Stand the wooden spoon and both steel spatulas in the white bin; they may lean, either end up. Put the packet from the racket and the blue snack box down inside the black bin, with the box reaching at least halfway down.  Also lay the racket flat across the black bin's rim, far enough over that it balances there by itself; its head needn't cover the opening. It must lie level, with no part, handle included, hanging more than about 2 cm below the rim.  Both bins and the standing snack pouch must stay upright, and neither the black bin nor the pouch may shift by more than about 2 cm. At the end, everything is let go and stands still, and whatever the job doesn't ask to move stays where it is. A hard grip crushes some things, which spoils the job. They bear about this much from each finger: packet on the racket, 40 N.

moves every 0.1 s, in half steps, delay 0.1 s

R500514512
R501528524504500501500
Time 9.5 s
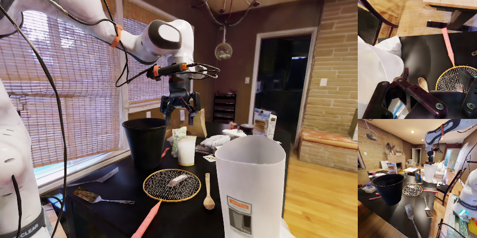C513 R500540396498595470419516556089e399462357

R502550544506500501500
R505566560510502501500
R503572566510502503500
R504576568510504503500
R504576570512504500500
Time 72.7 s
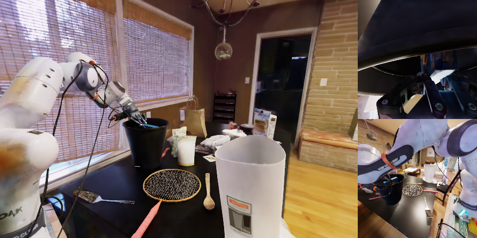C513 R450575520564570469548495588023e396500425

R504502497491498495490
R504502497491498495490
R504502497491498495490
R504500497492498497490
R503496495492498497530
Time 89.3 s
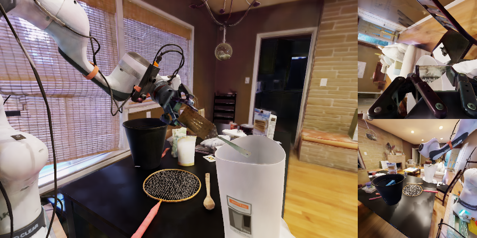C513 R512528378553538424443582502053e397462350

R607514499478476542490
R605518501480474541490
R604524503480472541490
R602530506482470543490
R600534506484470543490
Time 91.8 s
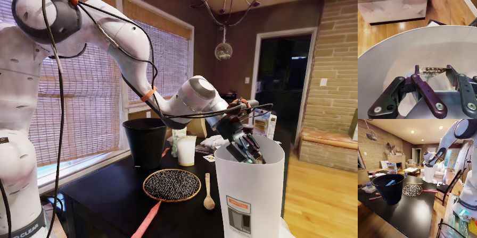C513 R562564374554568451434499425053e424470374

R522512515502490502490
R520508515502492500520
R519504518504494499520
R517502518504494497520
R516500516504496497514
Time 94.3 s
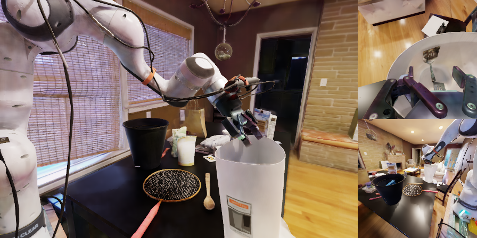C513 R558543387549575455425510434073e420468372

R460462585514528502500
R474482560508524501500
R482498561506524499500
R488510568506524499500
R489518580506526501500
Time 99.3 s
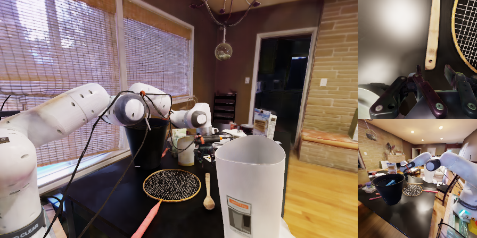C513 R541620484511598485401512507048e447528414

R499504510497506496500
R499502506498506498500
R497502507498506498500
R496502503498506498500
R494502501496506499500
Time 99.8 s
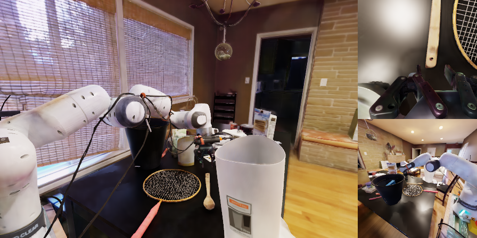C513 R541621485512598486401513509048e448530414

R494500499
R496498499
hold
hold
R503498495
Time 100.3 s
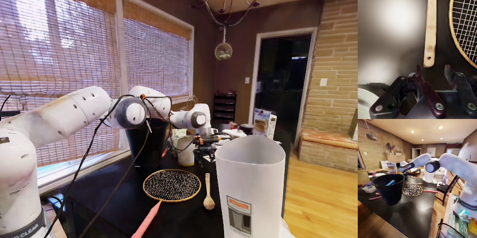C513 R540621486511598485401513511048e448531414

R505498493
R505500495
R503500495
hold
hold
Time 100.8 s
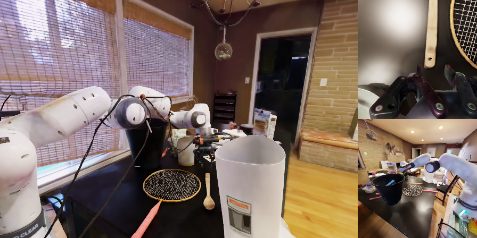C513 R541621485512598484401514510048e448532414

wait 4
R503520492501502504500
R504542485501504508500
R506562485501506508500
R508576489503506508500
R506562499505504505500
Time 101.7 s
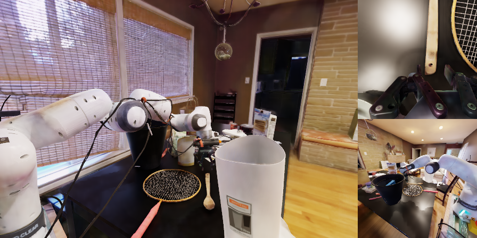C513 R541628482510598481401512512048e448535414

R503544508507502505500
R500520512507502505500
R500506514507502505500
R498504512507502505500
R499506510507502503500e505510495
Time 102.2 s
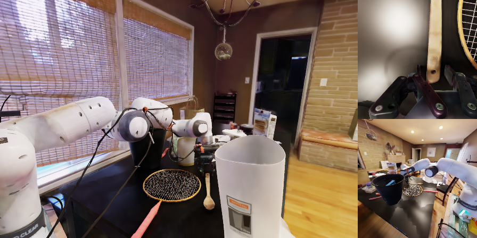C513 R542633481509598480401512512048e450543414

R499506508507502505500
R499506506507502505500
R499506506507500503460e503502495
R499504506507500503460e502496498
R499504504505500503460
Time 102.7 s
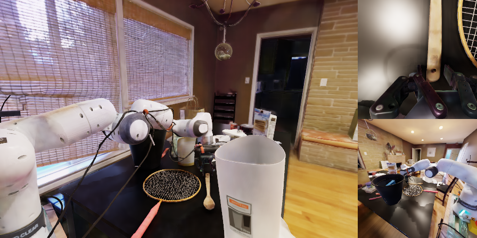C513 R542633482509598481401511513036e450544413

R499506504505500503464
R500492502504500501473
R502478502502498502477e500478500
R502442500500498502477e498454500
R500406500500496502477
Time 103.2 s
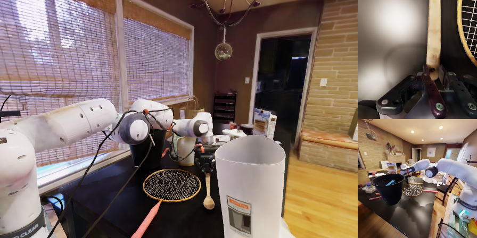C513 R542632482508598482401511514023e450543413

R495368493497496505490e494410499
R486346484495496507490
R483380482493496507490
R483424482495496507490
R483468482495496505490
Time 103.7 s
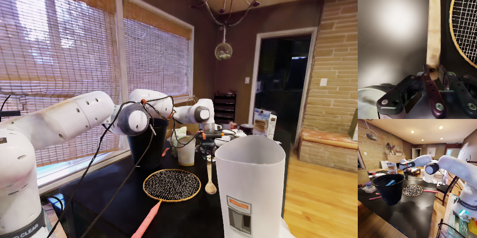C513 R543611483508598483402510514023e450536413

R484492484495494505490
R484496486495494505490
R486490490497494505490
R489486492496496503490
R491490491
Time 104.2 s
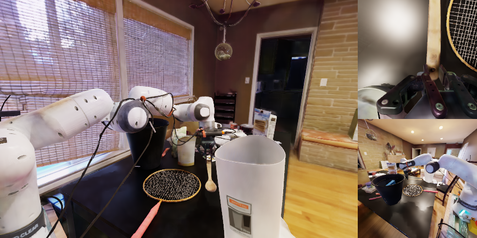C513 R542611482507598482401509512023e450533413

R490500489
R492508489
R497512490
R501510496
R504504499
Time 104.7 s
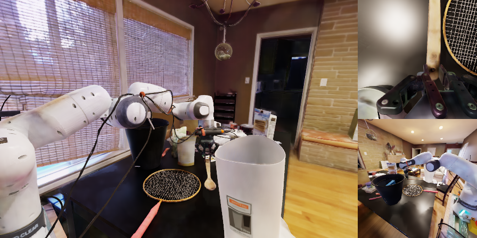C513 R540610481505598480401508512023e449530413

R507500503
R505500503
R505500503
R505500505
R505500505
R505500505
R505500503
R505502503
R503504504
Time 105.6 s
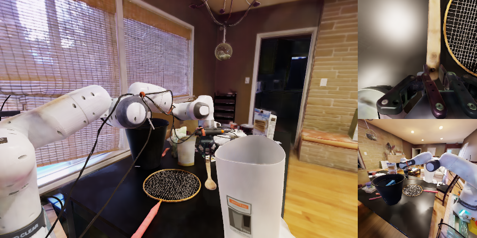C513 R541610481506598480401508511023e449530413

R502504502
R502504502
R502504500
hold
hold
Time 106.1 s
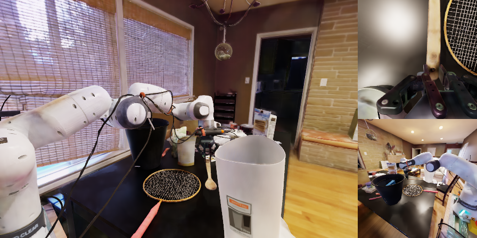C513 R541610481506598481401508511023e449530413

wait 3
R497472494
R495444491501500504490
R483400480499502506490e492434489
R471362470497502510490
R458340460496500513490
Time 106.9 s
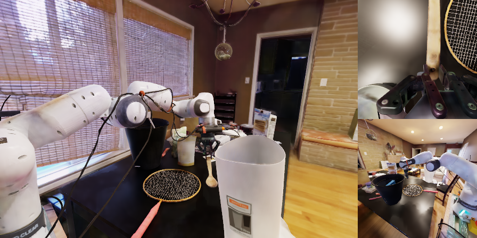C513 R541602480506598481401509513023e449526412

R447332455494500515490
R438338448494498517490
R434348445494496517490
R432356437495494519490
R432360431495494521490
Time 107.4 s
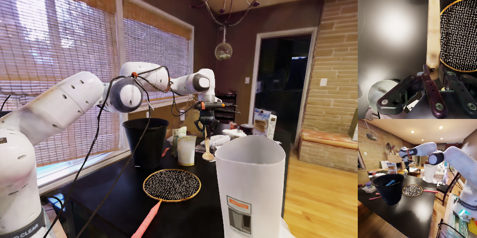C513 R536571474501598479401504514023e446513408

R434362422497492523490
R438364420501488524490
R449368410508482527490
R458374405514478528490
R475392396525472531490
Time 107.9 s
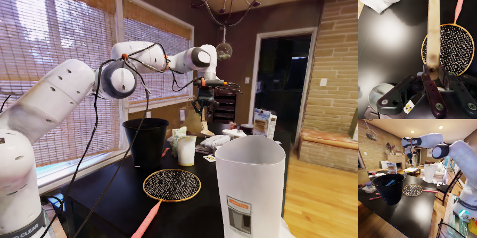C513 R530545459494597478400495508023e445501401

R489408394533468534490
R498436399537466533490
R503458409539466531490
R495476436532472524490
R494486444536474523490
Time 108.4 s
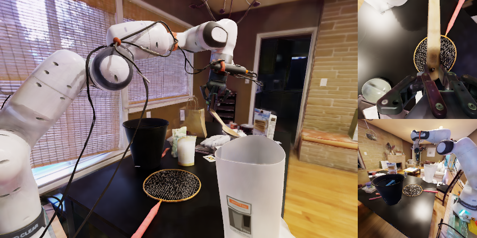C513 R537532439483598495402482489023e449495388

R492488445540474523490
R486488458533478520490
R486484447537478521490
R486482441543478520490
R485480436551478521490
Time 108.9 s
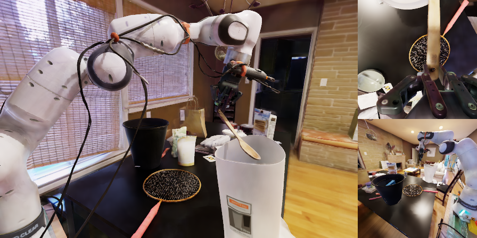C513 R541532427474596512406478474023e453494378

R484478428556478522490
R479478424559480520490
R478480428559480518490
R476490431561482518490
R477496435561482516490
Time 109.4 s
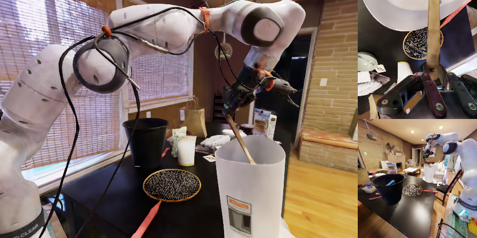C513 R544530409463585538411480459023e457494364

R479514438559482514490
R482528442554482512490
R484530458548484509490
R485540468542486510490
R486546472540486508490
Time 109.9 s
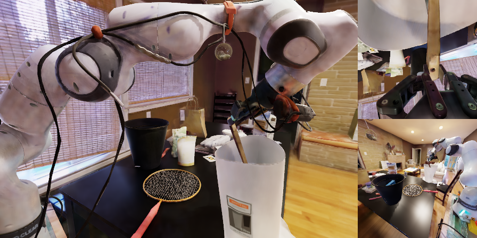C513 R544537394454569556416487448023e460498352

R486550474538486509490
R486532488531490506490
R485528492527490504490
R485522496525492505490
R483518496523492503490
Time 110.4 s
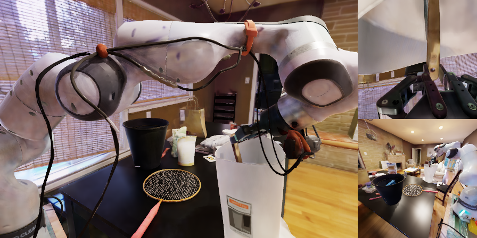C513 R544549387449560562419491443023e463504347

R484516498523492503490
R484512500521492503490
R484506504519494503490
R487498510517494504490
R488494512516496502490
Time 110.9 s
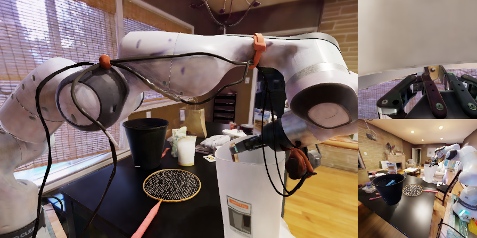C513 R543555384447556564420492440023e465508345

R488492512514496502490
R490490512514496500490
R489492510514496502490
R489494508514496502490
R489494508514496502490
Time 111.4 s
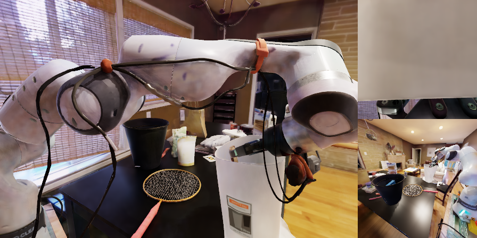C513 R543557383446554564421493440023e465509345

R489490510514496502520
R490484514512496500520
R490480516512496500520
R490478516512496500513
R492480513512496500500
